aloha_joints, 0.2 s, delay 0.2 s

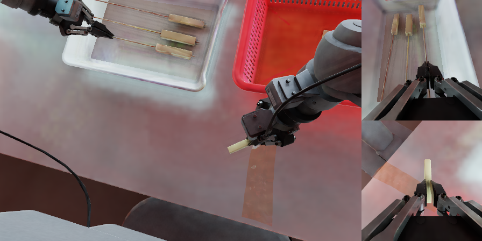R joints 21 36 -86 105 24 1 -56, 273 -103 97, -32 42 -85, 81 59 -2, 12. L joints 15 -31 36 -69 -22 -8 70, 455 285 69, -1 -59 -81, -100 2 0, 2. Camera 184 -164 845, 13 27 -95, 24 -94 -24
[0.258, -0.541, 0.625, -1.205, -0.392, -0.139, 1.225, 0.02, 0.358, 0.624, -1.504, 1.833, 0.418, 0.009, -0.982, 0.12]

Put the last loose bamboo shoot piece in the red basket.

[0.260, -0.553, 0.642, -1.209, -0.355, -0.120, 1.195, 0.00, 0.441, 0.539, -1.402, 1.736, 0.531, -0.003, -1.113, 0.00]
